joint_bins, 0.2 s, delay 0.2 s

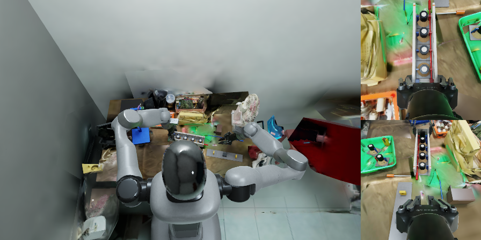R joints -26 25 -41 82 28 -5 -49, 423 -280 59, 14 57 -81, 97 -25 -1, 20. L joints 161 77 -71 -63 -55 9 39, 503 32 26, -7 -25 -97, -96 27 0, 65. Camera -193 9 1502, 49 -1 -87, -6 -100 -2

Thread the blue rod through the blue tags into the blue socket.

129 128 129 110 128 144 117 52 128 128 128 128 128 128 128 60
